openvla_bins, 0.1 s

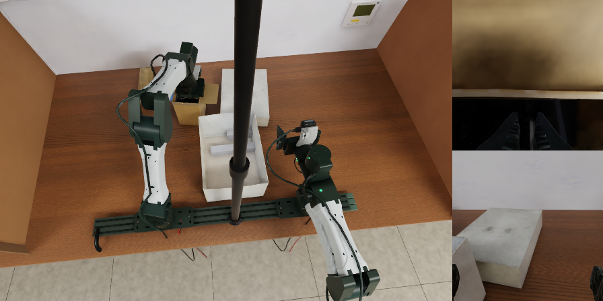R 224 -81 827, -21 -83 52, 98 -16 13, 93. L -126 -221 984, 9 20 98, 99 5 -10, 15. Camera 890, -2 -46 -89

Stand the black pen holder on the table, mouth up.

128 128 128 128 128 128 255 128 128 128 128 128 128 39
